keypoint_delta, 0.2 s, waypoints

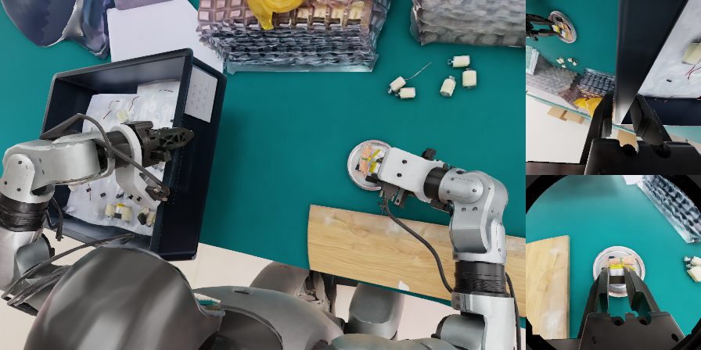R -35 667 101, -75 57 33, 39 -1 92, 20. L -316 484 144, 31 88 37, -95 27 17, 20. Camera 703, -35 93 14, 94 35 0

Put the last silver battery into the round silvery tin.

R503502497506503510497503489 L500500500519495497481505503
